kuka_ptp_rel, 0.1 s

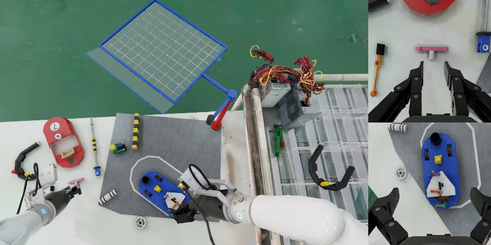R joints 133 -78 -159 65 10 -36 29, 468 10 181, 10 52 -85, 75 -60 -28, 100. L joints -81 50 60 -71 130 65 -133, 493 401 46, 33 11 -94, 33 -94 1, 30. Camera 447 23 918, 34 -3 -94, 3 -100 4

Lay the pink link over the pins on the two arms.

R: PTP_REL {A1 -0.02, A2 0.01, A3 -0.03, A4 0.13, A5 0.01, A6 0.12, A7 0.05}
R: GRIP(100.0)
L: PTP_REL {A1 -0.03, A2 1.30, A3 0.10, A4 3.35, A5 -0.30, A6 -1.38, A7 1.52}
L: GRIP(22.8)
